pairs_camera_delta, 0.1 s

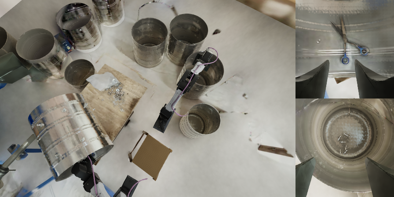R 459 -289 1437, 32 -30 90, 87 48 -15, 86. L -413 389 1111, -45 -45 77, 83 -54 17, 43. Camera 1324, 0 -30 -95

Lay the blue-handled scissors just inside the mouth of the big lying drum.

R: position x=+0 y=+0 z=+0 grip=+1 | L: position x=+24 y=+30 z=-4 rotation rx=+3.8 ry=-1.6 rz=+1.0 grip=+20
